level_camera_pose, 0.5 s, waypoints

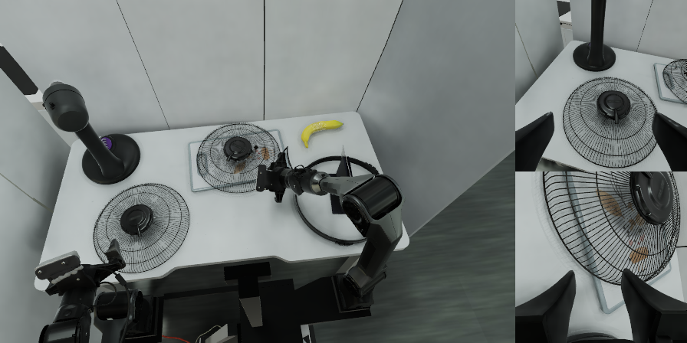R 25 853 515, -36 77 53, 8 -54 84, 43. L -405 686 209, -27 48 83, 94 -7 34, 100. Camera 940, -2 85 53, 100 2 0
R506713379464577553508446584043 L399671302473548583594493534100

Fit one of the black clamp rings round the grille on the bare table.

R516714386478590537576492564026
